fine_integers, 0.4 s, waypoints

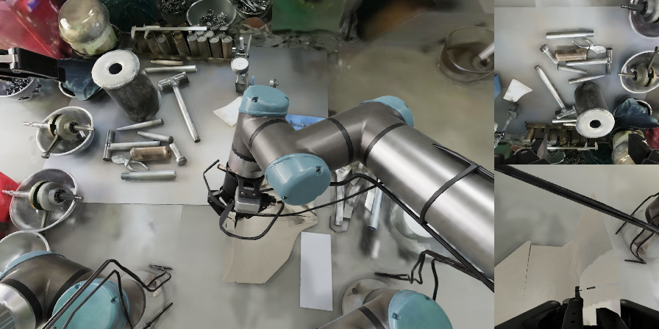R 189 51 157, -45 22 -87, 3 97 23, 9. L 374 366 429, 51 0 -86, 0 100 0, 88. Camera 79 -5 756, 39 4 -92, 3 -100 -3
18945,5119,15731,338,-26554,-3264,878,37369,36626,42887,53,26086,41,8757

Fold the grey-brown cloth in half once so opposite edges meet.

17229,-7697,11405,1468,-26115,-7611,0,37369,36626,42888,53,26086,41,8760
